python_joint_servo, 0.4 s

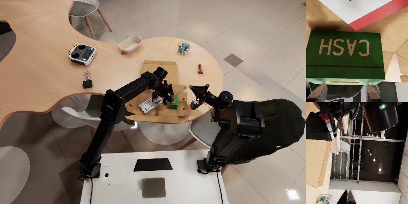R joints -11 94 27 70 -57 -90, 376 -228 171, 68 73 0, 0 0 100, 0. L joints -42 137 120 -44 31 -132, 377 -138 68, -7 -64 -76, 99 -10 0, 42. Camera -145 12 875, 53 -3 -85, -5 -100 1
right.servo_j([-0.190, 1.645, 0.475, 1.230, -1.001, -1.564])
right.gripper.move(0.000)
left.servo_j([-0.733, 2.396, 2.088, -0.771, 0.550, -2.303])
left.gripper.move(0.042)

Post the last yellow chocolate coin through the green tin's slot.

left.servo_j([-0.733, 2.382, 2.210, -0.917, 0.540, -2.291])
